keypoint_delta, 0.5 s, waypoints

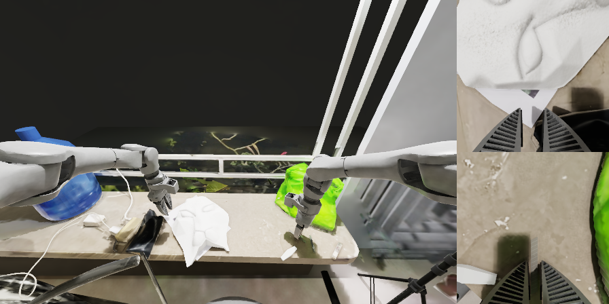R 331 717 450, 1 100 -2, 71 1 70, 16. L -308 659 542, 7 100 3, -18 4 -98, 30. Base. Camera 732, 0 50 86, 100 0 0

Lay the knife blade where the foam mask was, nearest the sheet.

R497497500495501498501501505 L500501500499499496501499504 B502499495
